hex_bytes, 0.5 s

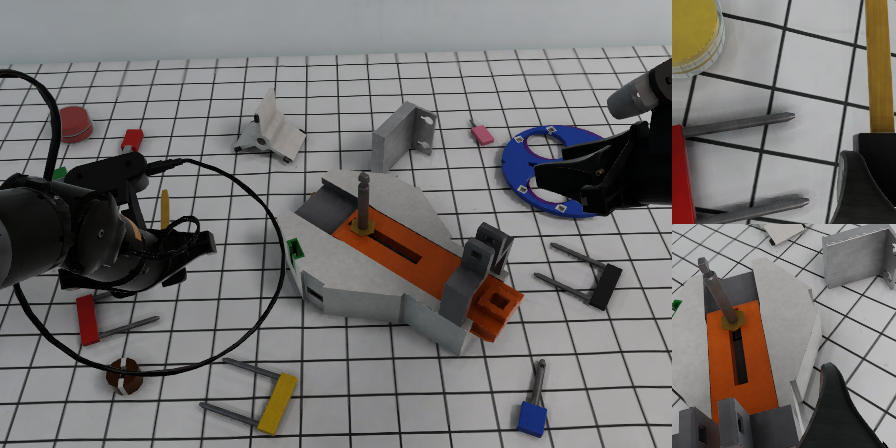R 198 401 394, -64 53 55, 73 19 66, 41. L -193 517 368, 4 87 48, 97 -14 19, 24. Camera 581, -2 77 63, 100 2 0

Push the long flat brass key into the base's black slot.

80080080080080080097860B85B7106DD826A6BFFF
